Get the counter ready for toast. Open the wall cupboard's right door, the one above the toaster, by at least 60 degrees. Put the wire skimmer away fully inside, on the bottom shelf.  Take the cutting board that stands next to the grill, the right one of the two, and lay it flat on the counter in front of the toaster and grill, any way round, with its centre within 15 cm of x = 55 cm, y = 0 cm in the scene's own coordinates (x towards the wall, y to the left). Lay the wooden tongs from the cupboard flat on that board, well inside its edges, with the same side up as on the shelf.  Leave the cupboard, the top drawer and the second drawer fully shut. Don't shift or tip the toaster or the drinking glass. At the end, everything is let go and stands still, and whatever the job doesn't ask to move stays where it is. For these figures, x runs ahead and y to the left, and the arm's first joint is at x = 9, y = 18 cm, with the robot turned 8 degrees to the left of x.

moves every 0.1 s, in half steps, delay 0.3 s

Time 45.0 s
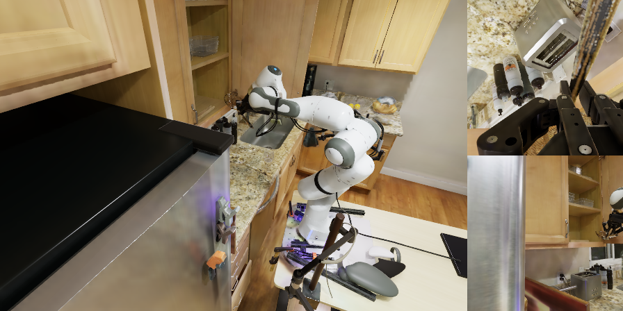C535 R503630550457578546410466472013e602605426

R422412522497496519490
R438432523497498517490
R457454520495498511490
R468468517497498508490
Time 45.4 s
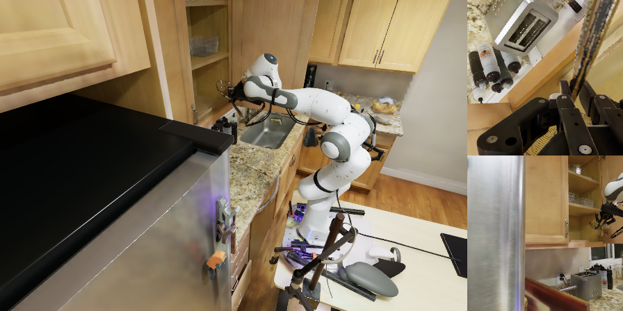C535 R493616550450572547414458471013e600603432

R474476515497496505490
R478480512497496505490
R481480512
R481480512
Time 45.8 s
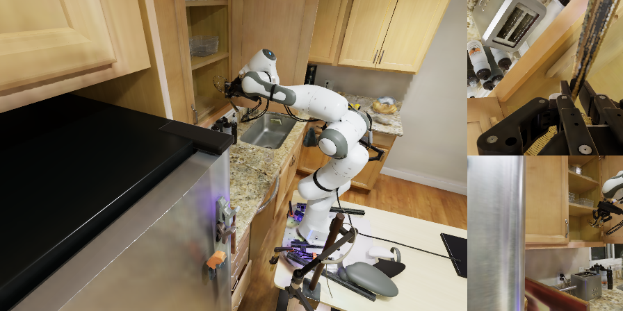C535 R489612552447571547415455472013e599602435

R482482510
R487488506
R492494502
R497498498
